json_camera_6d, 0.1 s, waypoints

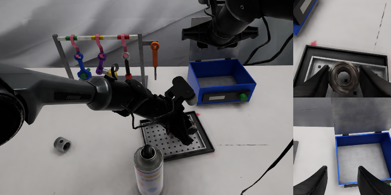R 167 -139 509, 6 9 99, 100 0 -6, 38. L 116 74 544, 69 33 64, 35 63 -70, 40. Camera 480, -5 -73 -68
{"right": {"position": [0.167, -0.139, 0.509], "rotation": [0.006, -0.996, 0.087, 0.998, 0.001, -0.057], "gripper": 0.038}, "left": {"position": [0.116, 0.074, 0.544], "rotation": [0.634, -0.704, -0.321, 0.347, 0.630, -0.695], "gripper": 0.040}}

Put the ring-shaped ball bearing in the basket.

{"right": {"position": [0.167, -0.139, 0.509], "rotation": [0.013, -0.997, 0.079, 0.998, 0.008, -0.056], "gripper": 0.038}, "left": {"position": [0.115, 0.078, 0.546], "rotation": [0.632, -0.705, -0.322, 0.345, 0.628, -0.698], "gripper": 0.029}}
